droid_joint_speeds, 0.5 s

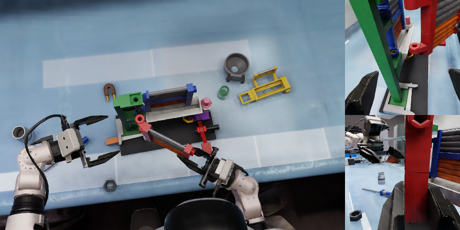R joints 13 -3 10 -18 13 -11 52, 218 -3 159, 53 81 26, 84 -54 0, 19. L joints -22 78 -27 12 -63 -15 -70, 274 170 172, 27 -91 -30, -96 -27 -6, 82. Camera 86 37 952, 28 -3 -96, -10 -100 0

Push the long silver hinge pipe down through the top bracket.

[-0.11, 0.01, -0.02, 0.08, 0.02, 0.01, -0.01, 1.00, 0.00, 0.00, 0.00, 0.00, 0.00, 0.00, 0.00, 0.00]
